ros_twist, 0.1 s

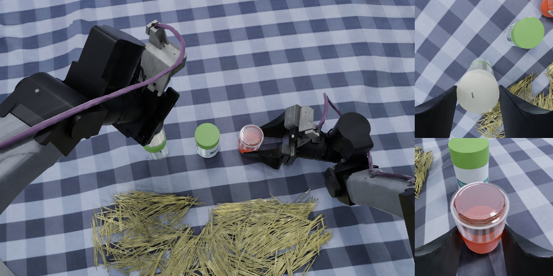R 417 -57 28, 9 99 -4, 100 -9 -1, 44. L 403 138 163, 45 -32 -83, -59 -81 -1, 49. Camera 155 12 757, 34 3 -94, 7 -100 -1

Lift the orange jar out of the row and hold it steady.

right_twist: {linear: {x: 0.000, y: 0.000, z: 0.000}, angular: {x: 0.00, y: 0.00, z: 0.00}}
right_gripper: {position: 0.038}
left_twist: {linear: {x: 0.008, y: 0.007, z: -0.001}, angular: {x: -0.04, y: -0.04, z: 0.01}}
left_gripper: {position: 0.046}
